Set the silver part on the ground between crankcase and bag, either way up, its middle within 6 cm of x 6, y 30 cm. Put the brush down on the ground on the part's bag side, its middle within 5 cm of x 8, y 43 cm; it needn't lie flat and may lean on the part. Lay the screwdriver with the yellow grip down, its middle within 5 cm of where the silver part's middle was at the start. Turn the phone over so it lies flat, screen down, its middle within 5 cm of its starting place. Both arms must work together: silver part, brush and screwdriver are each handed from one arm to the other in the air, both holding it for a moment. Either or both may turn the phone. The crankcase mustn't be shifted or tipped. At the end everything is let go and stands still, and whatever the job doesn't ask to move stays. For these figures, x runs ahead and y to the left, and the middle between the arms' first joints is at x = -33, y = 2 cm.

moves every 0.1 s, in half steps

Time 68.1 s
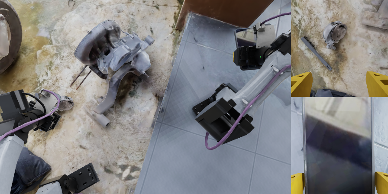C575 R596658334503588547599492508078 L409681283492593537585526453059

R441460501515480502490 L565466468508532505500
R436462497517478503490 L564464469513532506500
R431462497516474505490 L566464466515536507500
R440464498517478503490 L558474468511530505500
R435466495515474507490 L562468468515534507500
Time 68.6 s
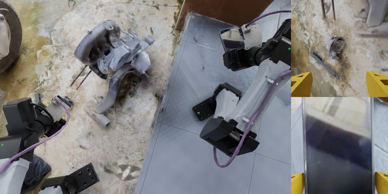C575 R585656333494587548597493525078 L420671281495587550572537441059

R429468493516472508490 L567468469517536506500
R415470489517462511490 L578462466521544508500
R411474484516460512490 L576456465524546508500
R415482478513460517490 L573458466525546509500
R414486475510458518490 L572464465524546508500
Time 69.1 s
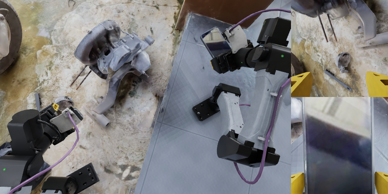C575 R570654331477585548586495551078 L433660278506577564551552432059

R418492470506456520490 L571468466525546509500
R415498466504452519490 L568468467525546509500
R420498462504454519490 L567472469527546510500
R422498458504452519490 L566470473530546509500
R426494461506454520490 L565476475531546510500
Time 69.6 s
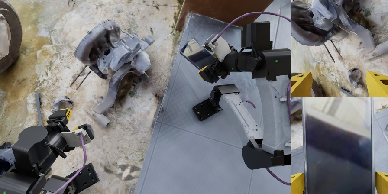C575 R556657323457584532562502578078 L446653272522567571526566429059

R430492465507456523490 L565476479533546511500
R430490465508454524490 L566474482536546511500
R430486468510454525490 L566472485539546510500
R429484467512452526490 L566476485539546510500
R428482464512452526490 L566476485540546508500
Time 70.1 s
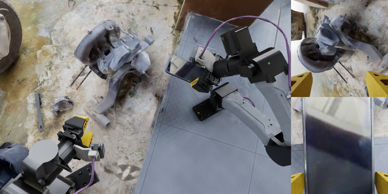C575 R545660314445583513532507595078 L459651267540559570498577436059

R429482463511452528490 L567476483540544508500
R427482462509452527490 L570476482541544507500
R426482461508454529490 L572478479542546505500
R425482458506452528490 L572480479542544505500
R423482457506454528490 L571478476543544503500
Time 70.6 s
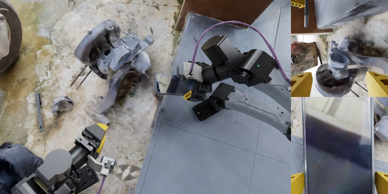C575 R534662303440579491493506600078 L474652261559552562470585457059

R423482454505454529490 L574476476543544503500
R419480449505454529490 L565478479539538501500
R417480444506452532490 L558482482536532499500
R413478439506454532490 L539484491527520495500
R417476441507458535490 L523482498520510494500
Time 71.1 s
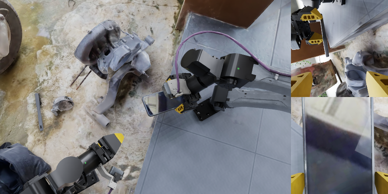C575 R524665291443577473462504592078 L483652257568546556460588476059

R427470454505470534490 L512480503515502491500
R434468466505478534490 L508482503511502490500
R441468470503482533490 L506486501508500491500
R445470471504484531490 L506488501508500491500
R451470476504488528490 L504488500507500493500
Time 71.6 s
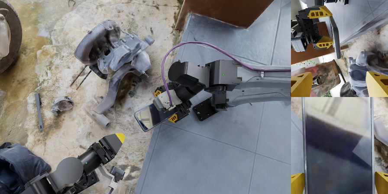C575 R517667283444575464446500584078 L484651257569544557460589480059

R455468481504490528490 L503488499504500493500
R457466485502492527490 L501488498503500495500
R462468486500494526490 L500494500
R465468488501494524490
R465468488500494523490
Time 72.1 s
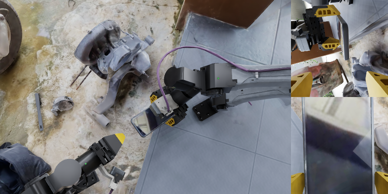C575 R514667280444574462442497581078 L484649257571540558463591482059

R466468486500494523490
R467468489500494523490 L500504500
R472464492500496523490
R474466496500498523490
R476466497499500521490
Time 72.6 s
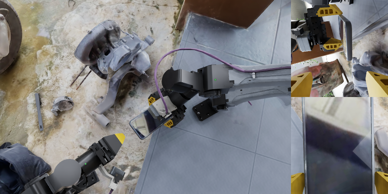C575 R512668278444573461440497580078 L484649257571540558463591482059

R478466498499500521490
R478466498499500521490
R479468499499500521490
R484472499499500516490
R489478498500500512490
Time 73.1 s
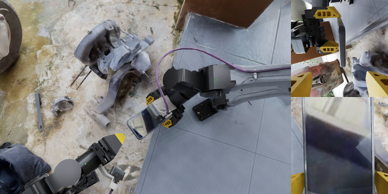C575 R510665278439569461440492580078 L484649257571540558463591482059

R496488500
R498496499
hold
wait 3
L521498511
L544494520
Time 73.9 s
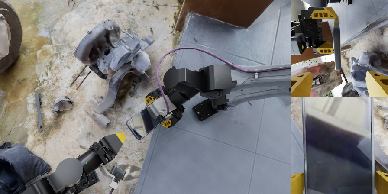C575 R509664278438568461440491580078 L485651258570543557461590480059

L558498532
L558482539507498493500
L552460542514498485500
L546450536516498482500
L540446530516498482500
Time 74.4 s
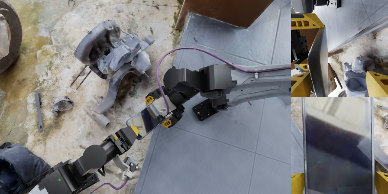C575 R509664278438568461440491580078 L493660263567550555456586476059

L533450526515498483500
L529456521512500484500
L524460518511500486500
L521466515510500487500
L520472513509500489500
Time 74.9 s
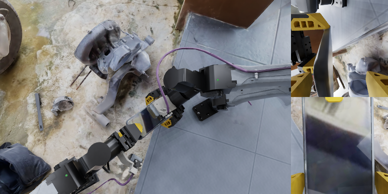C575 R509664278438568461440491580078 L496659265568546556458588478059

L519478512509500489500
L515478510508500491500
L512478507507500493500
L508482505506500494500
L507482504506500494500
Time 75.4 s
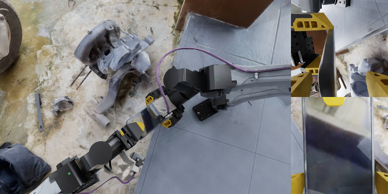C575 R509664278438568461440491580078 L498659266569544557460589479059

L505482503506500494500
L505482503506500494460
L505486503505500496460
L503490502502500497460
L502492501501500498479
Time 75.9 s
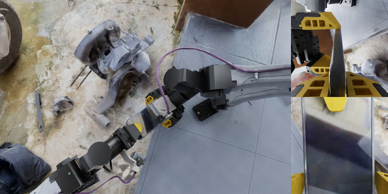C575 R509664278438568461440491580078 L499656267571541558463591481011

L501500498502500501490
L498502499501500503490
L498502499501500503490
hold
hold
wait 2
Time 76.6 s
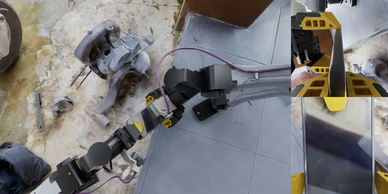C575 R509664278438568461440491580078 L499656267571541558463591481011

R500500500498500499516
R500500500498500499516
R500500500498500499514
L502492501
R504504500 L505484503504500493490
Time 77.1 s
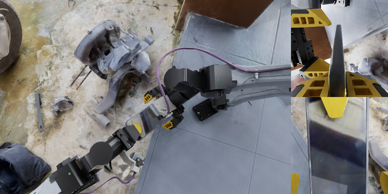C575 R509663278437567461440490579092 L498659266569545557459589480011

R504504500 L507482504503500492490
R515478507 L507482504503500492490
R526450514 L507482504503500492490
R539430520 L505484503504500493490
R543448518501498494500 L505484503504500493490
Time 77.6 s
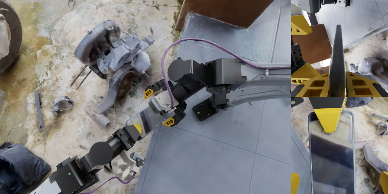C575 R509652280433563461442488581092 L498659266569544557459589480011

R554470512503496488500 L505484503503500492490
R556492509503494483500 L503488502
R553492510503494483500 L502492501
R549490509501494487500
R543494506501494487500
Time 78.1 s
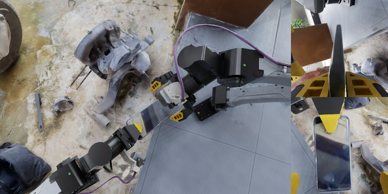C575 R514644283433564462442489581092 L499657267570542558462590481011

R539500501501494487500
R536502499502494489500
R533504500502494489500
R531504503501496491500
R529502502501496491500
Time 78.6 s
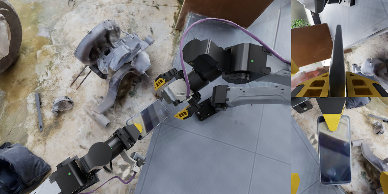C575 R517641284434565461442489581092 L499657267570542558462591481011

R531502500501496491500
R527506498501496491500 L501500498468484475490
R523510498501496491500 L501500498436466448490
R521514497501496491500 L500500500409452427490
R518514497501496491500 L500500500397444416490
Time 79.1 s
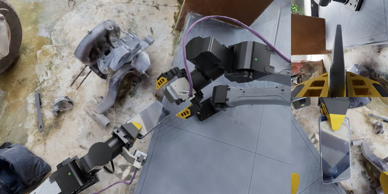C575 R518640284435565461441490580092 L499657267570541558488587452011

R518512497501496491500 L500500500389440409490
R518512497501496491500 L501500498386438407490
R515512498500498493500 L501500498384438406490
R510510499 L501500498384438406490
R506506499 L500500500382436405490
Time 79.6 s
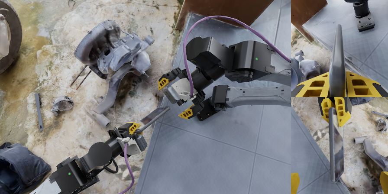C575 R520641284437567460440491580092 L498657267570541558550529419011

R503504499 L500498500382436405490
L501498498382438405490
L501498498382438405490
L501498498384438406490
L501500498384438406490
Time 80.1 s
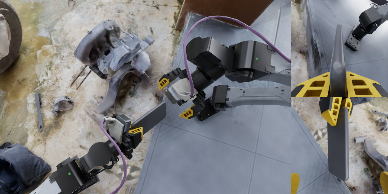C575 R520641284438567460440492580092 L498657267570541558570444455011

L500500500382438405490
L500500500382438405490
L500500500416456431490
L500500500448472458490
L500500500475486480490
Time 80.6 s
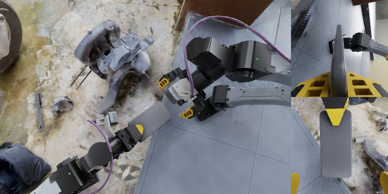C575 R520641284438567460440492580092 L498657267570541558540410514011

L500500500487494490490
L500500500493498496490
hold
hold
hold
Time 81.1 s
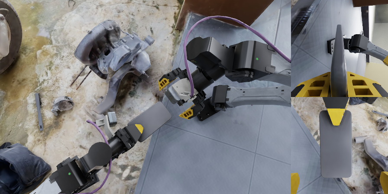C575 R520641284438567460440492580092 L498657267570541558537409519011

hold
R485522493
R472540485
R458560476
R447562479501504506500
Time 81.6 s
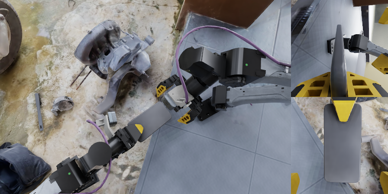C575 R519649280442569457437495577092 L498657267571541558537409519011

R441556485501508510500
R441542492501510513500
R446532497501510513500
R450526501503510511500
R457518504504508509500
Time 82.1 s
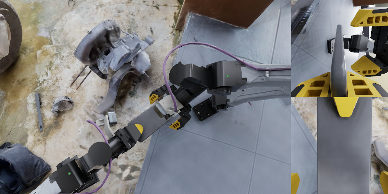C575 R514659277440567456437495578092 L498657267571541558537409519011

R463514503504508509500
R468512501505506508500
R474516500503506507500
R476516501504506505500
R477510502504506505500
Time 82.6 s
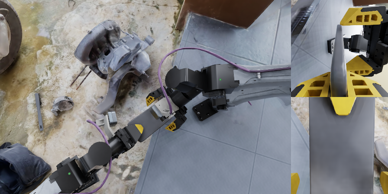C575 R511663276440567457438495578092 L498657267570541558537409519011

R478510501504506505500
R480510497504506505500
R483512497502506504500
R483510501502506504500
R482504506502506504500
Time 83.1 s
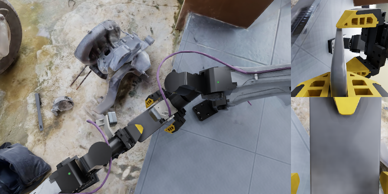C575 R511665275440567456438494578092 L498657267570541558538409519011

R484502507504506505500
R484502507504506505500
R485502505505506503500
R488502504503506502500
R493500503502504501460
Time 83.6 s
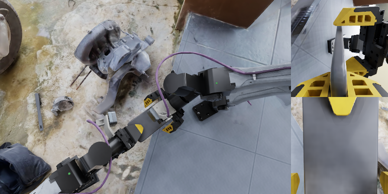C575 R509665275438567459439493579085 L498657267570541558537409519011

R495498504501502503460
R499500502500500500460
R499498502500500500460
R499498502500500500460
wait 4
L500500500500500500536
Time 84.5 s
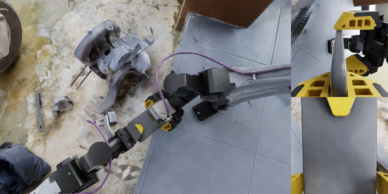C575 R509665275438567459439492579078 L498657267570541558537409519015

L500500500500500500536
L501502498500500500527
R499494497 L496514495
R499492497 L496520495
R499492497 L496520495
R499492497 L496520495497500505500
R517502515499502502490 L477510481497500505500
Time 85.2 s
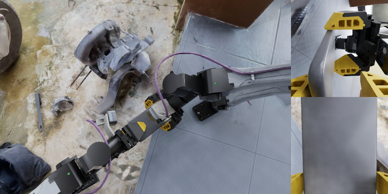C575 R509666275438567459440493580078 L499654267571538559535408517046

R535512531498504499490 L457500466497500505500
R551520551495516492490 L431500459493502515515
R564530559493522484490 L418514458486504526515
R561534545492518479490 L425536465483506534508
R563532546490522478490 L421544467479508541500
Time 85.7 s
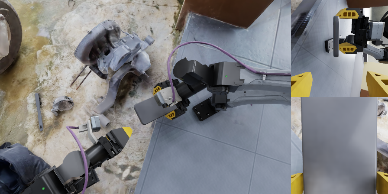C575 R516667288434568470454495589078 L487649262570540560537409517060

R565530547488526478490 L418540465476508542500
R552524530490520482490 L438534471482508533500
R553522528489522484490 L439534466480508532500
R555522529489524484490 L432538465477506533500
R561522545489536484490 L419534468477500533500
